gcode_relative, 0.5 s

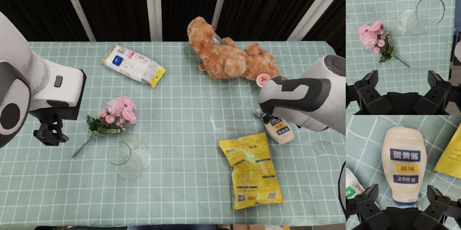R 488 -362 49, 0 1 -100, -52 85 1, 82. L 333 253 301, -1 1 -100, -100 -2 1, 85. Camera 163 0 814, 37 1 -93, 7 -100 2

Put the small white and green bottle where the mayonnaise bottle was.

T1 G91 G1 X48.2 Y-41.1 Z44.4 A-0.1 B0.0 C20.9 S68.2
